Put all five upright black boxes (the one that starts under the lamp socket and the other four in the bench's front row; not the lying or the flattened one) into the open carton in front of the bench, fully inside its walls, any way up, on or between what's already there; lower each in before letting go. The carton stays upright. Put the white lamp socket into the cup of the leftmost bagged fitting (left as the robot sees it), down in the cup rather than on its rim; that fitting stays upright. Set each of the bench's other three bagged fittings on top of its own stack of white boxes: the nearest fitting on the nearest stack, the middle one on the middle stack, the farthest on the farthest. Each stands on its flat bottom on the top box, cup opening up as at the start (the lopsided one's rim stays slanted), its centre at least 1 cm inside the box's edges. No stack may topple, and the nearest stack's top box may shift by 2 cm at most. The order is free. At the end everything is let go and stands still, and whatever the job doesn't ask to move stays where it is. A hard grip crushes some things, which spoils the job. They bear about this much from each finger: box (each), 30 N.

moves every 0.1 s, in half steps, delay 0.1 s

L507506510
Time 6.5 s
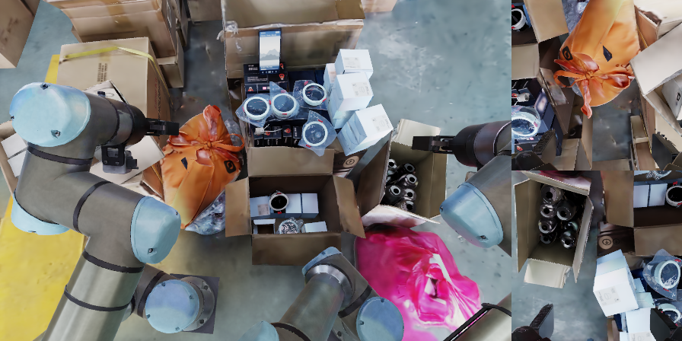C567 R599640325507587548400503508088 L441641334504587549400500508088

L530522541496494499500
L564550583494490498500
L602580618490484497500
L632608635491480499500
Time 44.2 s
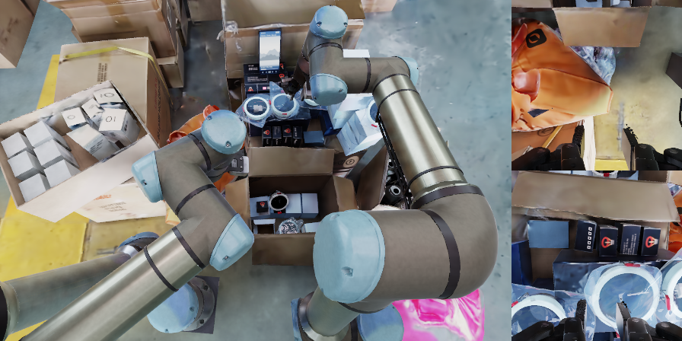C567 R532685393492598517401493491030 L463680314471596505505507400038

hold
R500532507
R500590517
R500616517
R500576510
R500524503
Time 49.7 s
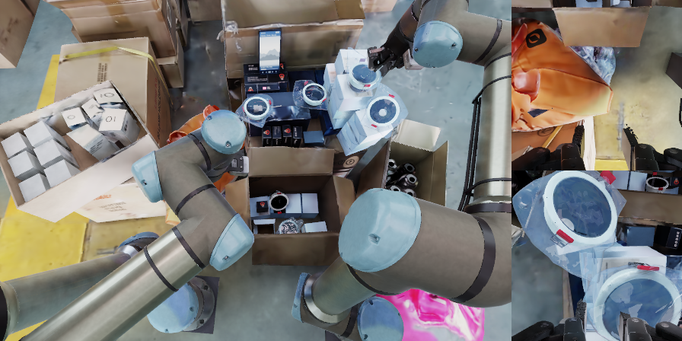C567 R585657393492598517401493491030 L463680314471596505505507400038

R446436513495484489500
R427434516493476485500
R425440515493476485500
R427446516493478485500
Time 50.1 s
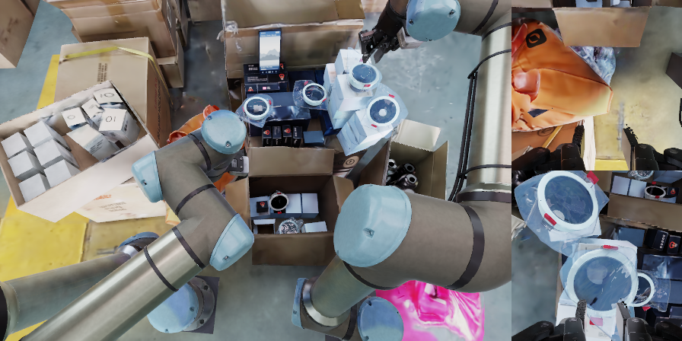C567 R575645395497599513402499481030 L463680314471596505505507400038

R432450515495480486500
R443458513495484489500
R453466510496486492500
R474482506496492495500
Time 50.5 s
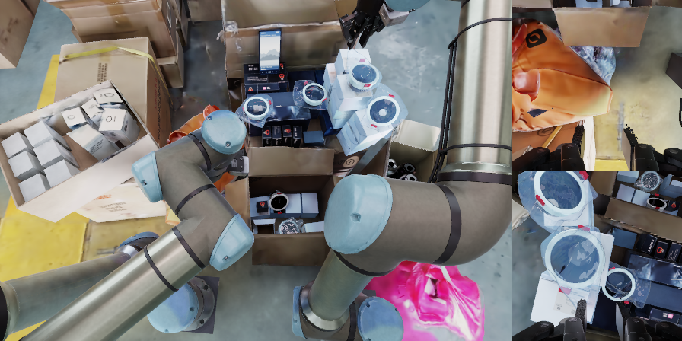C567 R563637398503599510405506470030 L463680314471596505505507400038

R489492502
hold
hold
hold
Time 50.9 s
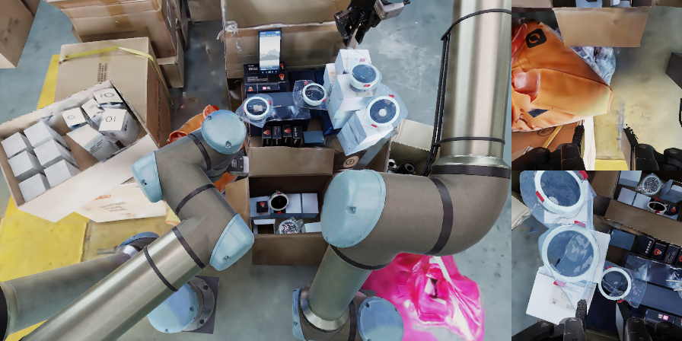C567 R561635398504600508406507467030 L463680314471596505505507400038

R493522507
R472582525500494497500
R446662537497488493500
R427720533495484489500
R419740513494484488500
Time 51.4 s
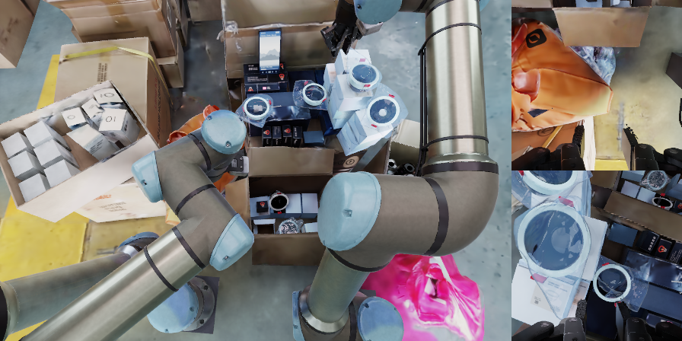C567 R555653403507599508408509463030 L463680314471596505505507400038

R427716492494486491500
R448650483496488495500
R477572488500494497500
R494518495
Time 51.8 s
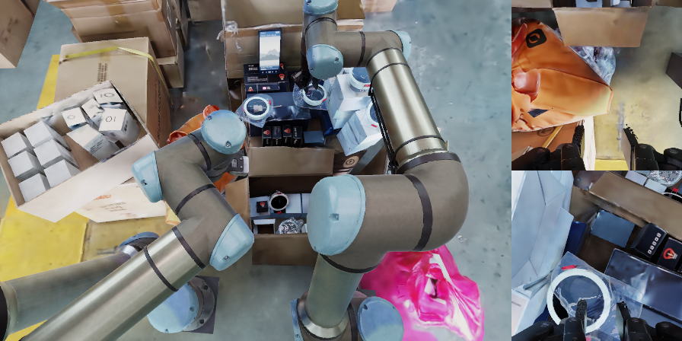C567 R544688402511599506412513455030 L463680314471596505505507400038

R500500500
hold
hold
R498530506
R498588516
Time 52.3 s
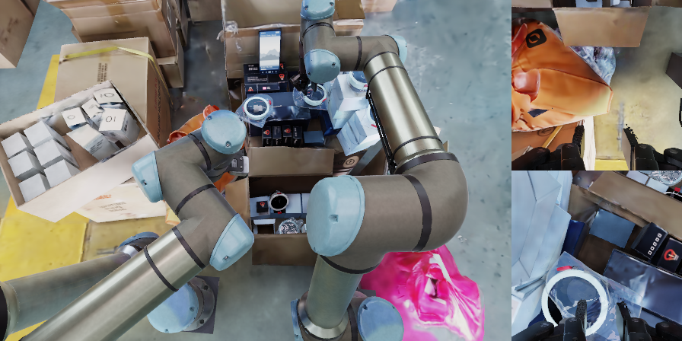C567 R543689402512599506412513454030 L463680314471596505505507400038

R497614518
R497578510
R499526502
hold
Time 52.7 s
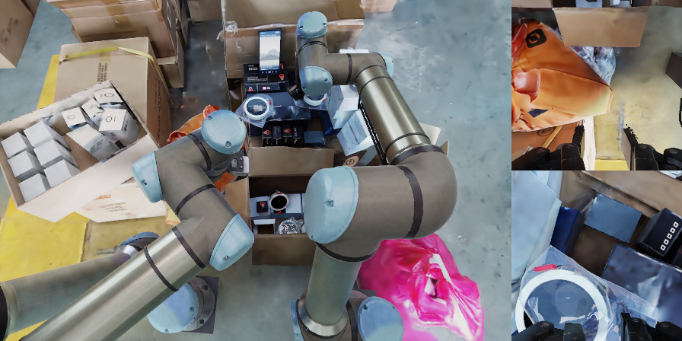C567 R543704405512599506412513454030 L463680314471596505505507400038

hold
hold
hold
R500500500500500500470
R500500500500500500470
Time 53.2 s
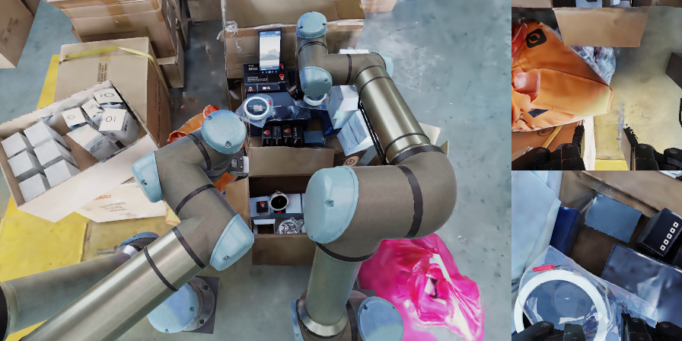C567 R543704404512599506412513454029 L463680314471596505505507400038

R500500500500500500472
R500500500500500500487
R500500500499500502489
R500498500499500502489
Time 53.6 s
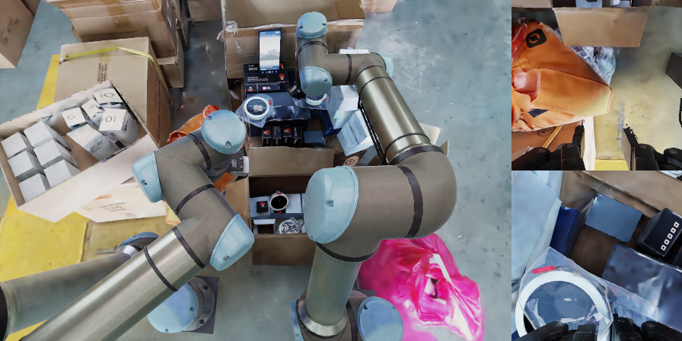C567 R543704405512599507412513455011 L463680314471596505505507400038

R497490500499500502489
R497480500
R498462503
R496448505
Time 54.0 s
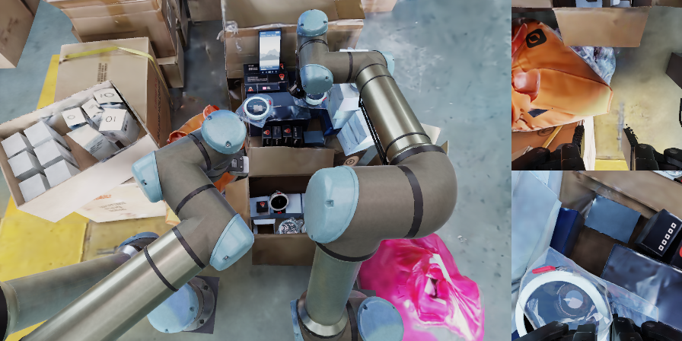C567 R543702404511599506412512454011 L463680314471596505505507400038

R493418507
R491398506
R493378507501496498490
R497372508501492498490
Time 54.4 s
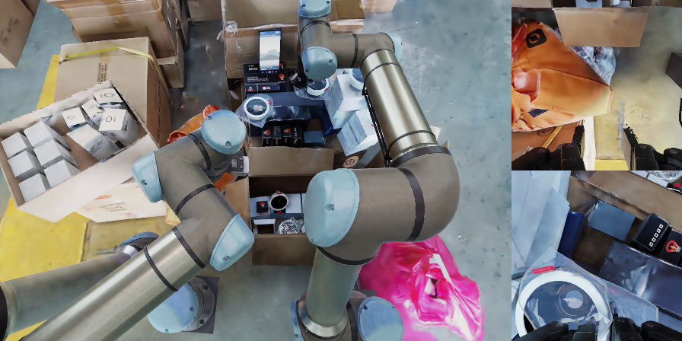C567 R542688405511599505412512454011 L463680314471596505505507400038

R507370510501488498490
R517372510502488501490
R543382512502486501490
R563396511500486500490
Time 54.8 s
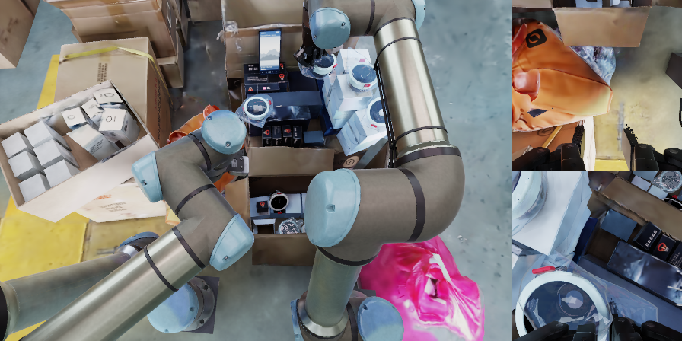C567 R543666407511599507415513448011 L463680314471596505505507400038

R579414510500488500490
R581428511500490500490
R572446510502492501490
R561456507500492500490
